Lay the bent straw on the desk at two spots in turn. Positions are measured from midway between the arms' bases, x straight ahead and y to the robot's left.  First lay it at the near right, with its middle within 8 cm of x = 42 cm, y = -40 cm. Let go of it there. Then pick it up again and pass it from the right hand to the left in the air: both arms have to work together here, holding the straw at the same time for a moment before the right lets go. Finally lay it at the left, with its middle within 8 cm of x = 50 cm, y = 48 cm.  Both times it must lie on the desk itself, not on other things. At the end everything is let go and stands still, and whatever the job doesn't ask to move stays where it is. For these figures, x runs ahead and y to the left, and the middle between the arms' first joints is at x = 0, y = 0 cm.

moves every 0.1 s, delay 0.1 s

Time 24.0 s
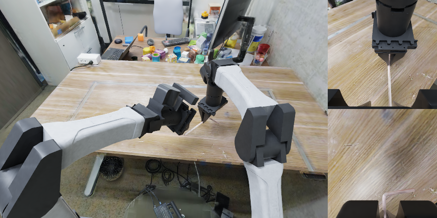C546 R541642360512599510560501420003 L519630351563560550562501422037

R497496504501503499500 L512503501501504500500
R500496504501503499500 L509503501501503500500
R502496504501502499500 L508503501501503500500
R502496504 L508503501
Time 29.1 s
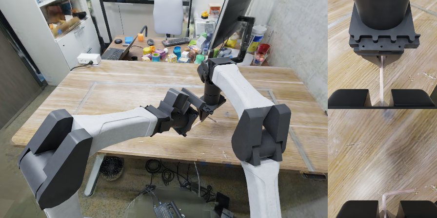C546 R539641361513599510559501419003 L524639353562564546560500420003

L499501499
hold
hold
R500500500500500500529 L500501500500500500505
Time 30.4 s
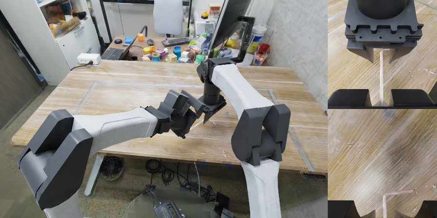C546 R539641361513599511559501419032 L523640352560566545560499420003

R513473493507495498500 L488496506502497499500
R524469488509491495512 L474499507501493499500
R534467485511488493509 L463500507501490500500
R541471484511486491513 L451499510501487500500
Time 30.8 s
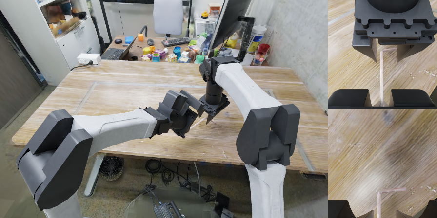C546 R543635357515598516564503423046 L519642352559566547563499422003

R544476485511484490507 L449495513502486499500
R543480487511483489514 L450494513503486499500
R542482487511482489508 L451495512503487499500
R540482488510482489513 L452496511503487499500
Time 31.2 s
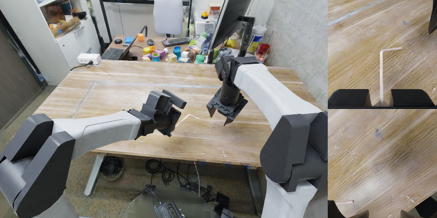C546 R556631351520594526574504432063 L504641356552565556573500432003

R540481488510482489507 L451497511503487499500
R534482491509484490509 L451497511503487499500
R528485492508486491500 L452498510502487499500
R517490495506490493500 L452498510502487499500
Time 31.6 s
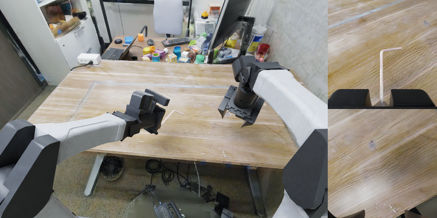C546 R567626348523590537582502443072 L489642359544563563582501442003

R509494497503493496500 L452498509502487500500
R505496497502496497500 L451498508502487500500
R504496497501498498500 L451499508502487500500
R503497496 L451499508502487500500
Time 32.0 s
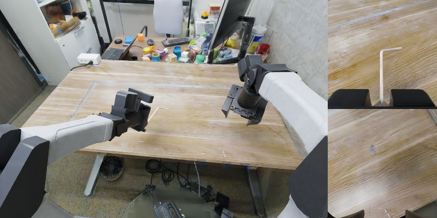C546 R568626348523589540585502447072 L475642363535562570589501454003

R503497495 L451500508502487500500
R503497495 L452500507502488500500
R503497496 L452499506503488500500
R502497497 L452499506503488500500
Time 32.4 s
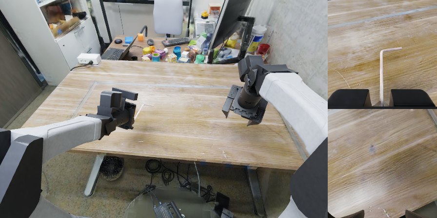C546 R569625347523588540586501448072 L460643366525562575594502467003

L453499506503488500500
L453498507502488500500
L453499507502488500500
L453501507501488500500
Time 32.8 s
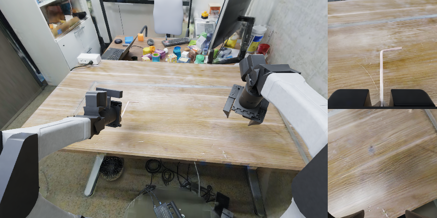C546 R569625347524588541586501448072 L445643369515559579598502481003

L453503507501488500500
L453505508501488500500
L453506509500488500500
L453504511501488500500
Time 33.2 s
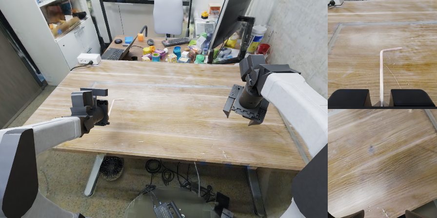C546 R569625347524588541586501448072 L430644370504559581600502494003

L453501513502488500500
L453498514503488500500
L452498513503488500500
L452499513502488500500
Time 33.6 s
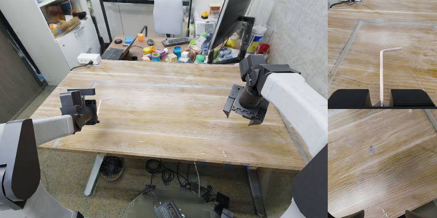C546 R569625347524588541586501448072 L416645373494558581600502506003

L452502512501488500500
L455507510499490499500
L459511508498493499500
L470511504498495499500
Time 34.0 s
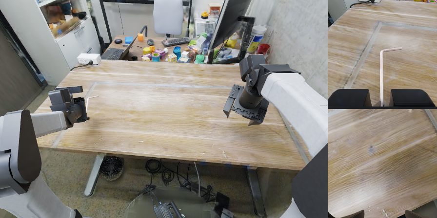C546 R569625347524588541586501448072 L403647377485557580598501518003

L479514502497498499500
L486516501496500498500
L488516502496501498500
L489513501497501499500
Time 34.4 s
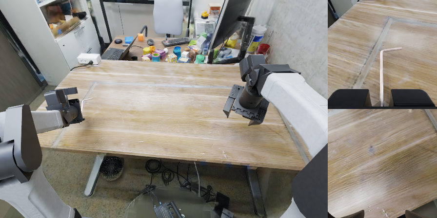C546 R569625347524588541586501448072 L398651377483560578598500520003

L492512498497501499500
L495511498497501499500
L496512499496502499500
L495512498496501499500
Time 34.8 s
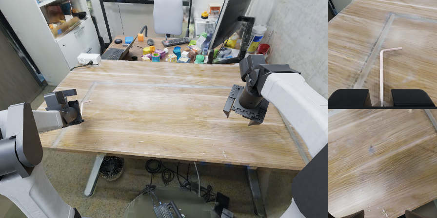C546 R569625347524588541586501448072 L397654377484562577598499521003

L495511498497501500500
L495511497496501500500
L496512496496501500500
L495511497496501500500
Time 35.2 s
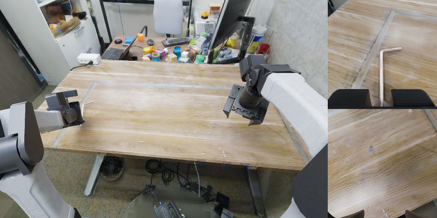C546 R569625347524588541586501448072 L397656377484563576598499521003

L495508497497501500500
L495505497
L495504498
L495504497
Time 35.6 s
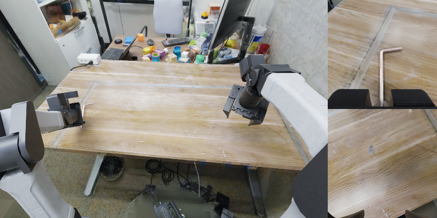C546 R569625347524588541586501448072 L397657377485564576598499521003

L495504497
L496504497
L498504498
L501503498
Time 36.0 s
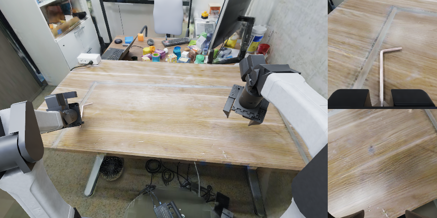C546 R569625347524588541586501448072 L395657377484564575598500520003

L502502498
L501502499
hold
hold
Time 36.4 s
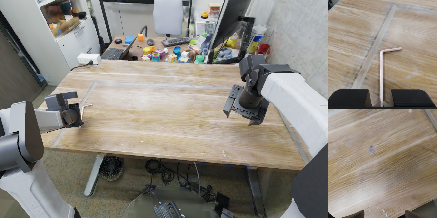C546 R569625347524588541586501448072 L396658376485565575598500520003

hold
hold
L500500500500500500521
L500500500500500500521
L500500500500500500516
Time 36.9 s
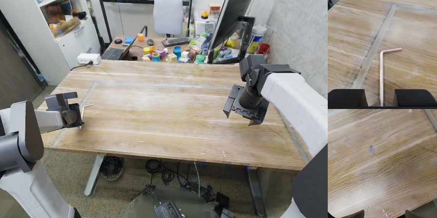C546 R569625347524588541586501448072 L395658376485565575598500520027

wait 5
L500495501501500500500
L500490501502500501500
L500481499503500501500
L500472497505500501500
L502463490504500501516
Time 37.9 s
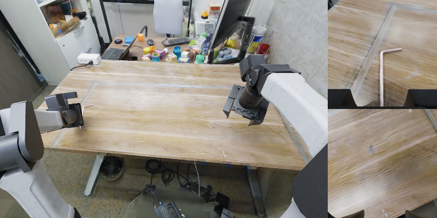C546 R569625347524588541586501448072 L396658376486565574598500519025

L503456484504500501516
L505456476502500501523
L507463470500500500512
L509473464496500499522
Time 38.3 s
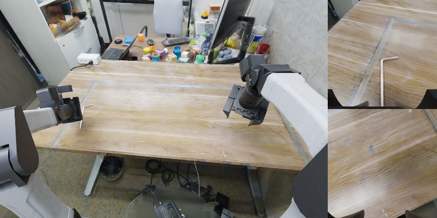C546 R569625347524588541586501448072 L396643373484561578598500519057

L509480462494500498511
L509486466494500498514
L508489470495500498505
L507496477496500499500
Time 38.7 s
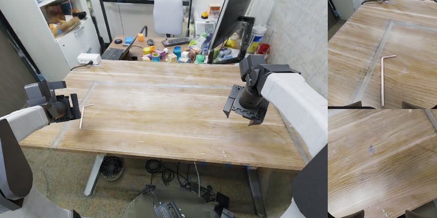C546 R569625347524588541586501448072 L398635366485563576598500520073

L505501483497500499500
L503503487
L503503489
L502501491
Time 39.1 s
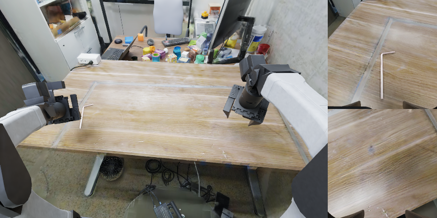C546 R569625347524588541586501448072 L398636364486565575598499520073

L502500492
L501498493
L500496497
L500497499
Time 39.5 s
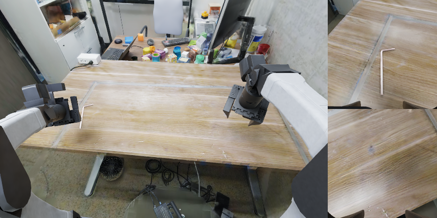C546 R569625347524588541586501448072 L399636362486565575598499520073

hold
hold
hold
hold
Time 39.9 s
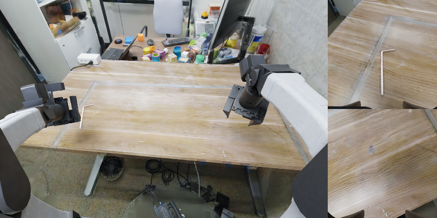C546 R569625347524588541586501448072 L399636362485565575598499520073

hold
hold
hold
hold
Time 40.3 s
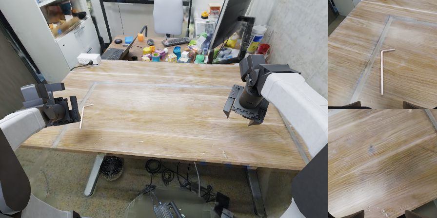C546 R569625347524588541586501448072 L399636362486565575598499520073

hold
hold
hold
hold
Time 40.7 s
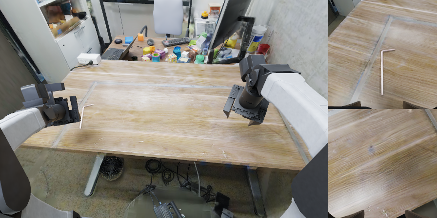C546 R569625347524588541586501448072 L399636362486565575598499520073

hold
hold
hold
hold
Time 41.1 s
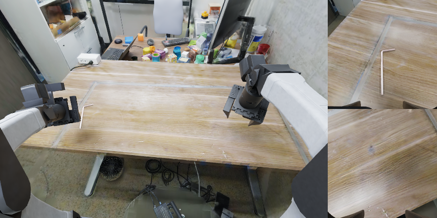C546 R569625347524588541586501448072 L399636362486565575598499520073

done
